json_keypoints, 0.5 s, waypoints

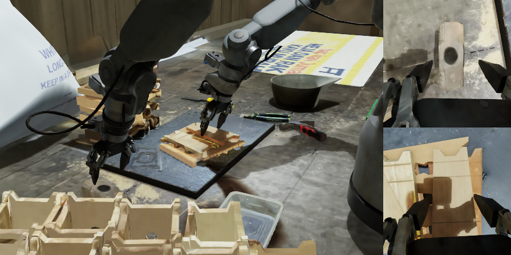R 492 -2 61, 32 -7 -94, -23 -97 0, 74. L 541 417 86, 34 -8 -94, -21 -98 1, 76. Camera -52 1023 551, 47 -79 -38, -86 -51 0
{"right": {"points": [453.7, 7.1, 173.9, 503.1, 44.2, 60.7, 481.5, -47.8, 60.6]}, "left": {"points": [500.8, 427.4, 198.1, 531.4, 370.5, 86.3, 551.4, 464.0, 85.1]}}

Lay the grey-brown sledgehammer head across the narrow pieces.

{"right": {"points": [452.6, 6.8, 189.1, 503.4, 46.4, 76.3, 481.0, -50.3, 76.0]}, "left": {"points": [516.4, 429.1, 131.0, 546.9, 374.4, 18.5, 565.9, 465.9, 18.0]}}
